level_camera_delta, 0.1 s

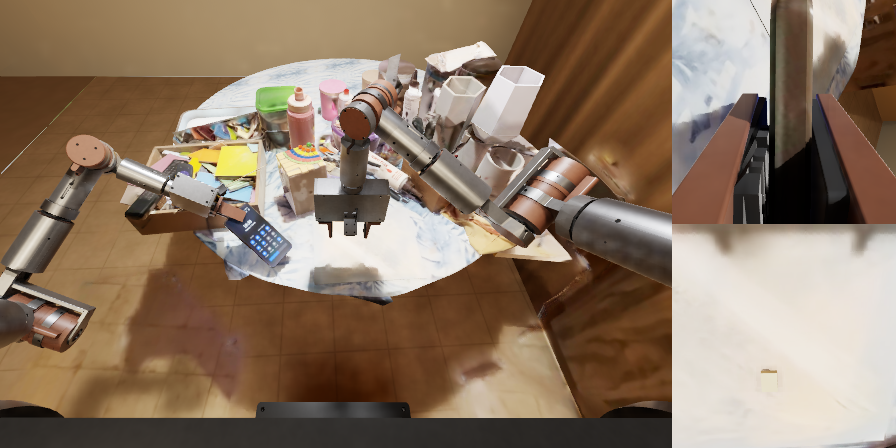R 33 541 393, -1 100 0, -100 -1 0, 72. L -228 542 436, 85 52 -9, 44 -79 -43, 9. Base. Head 0 54. Camera 662, 1 80 61, 100 -1 0

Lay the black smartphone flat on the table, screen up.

R500500500 L510515500491478492491 E500500
